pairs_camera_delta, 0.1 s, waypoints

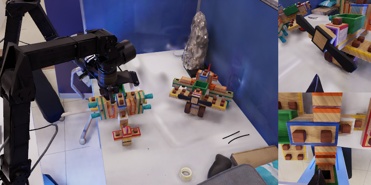R -107 19 900, -6 65 76, 24 75 -62, 0. L -143 -65 1118, 79 53 -30, -60 59 -54, 0. Camera 740, 0 -78 -63

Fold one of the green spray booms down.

R: position x=-24 y=+5 z=-1 rotation rx=+0.2 ry=+1.2 rz=-0.3 | L: position x=+0 y=+0 z=+1 rotation rx=+0.2 ry=-0.1 rz=-0.3
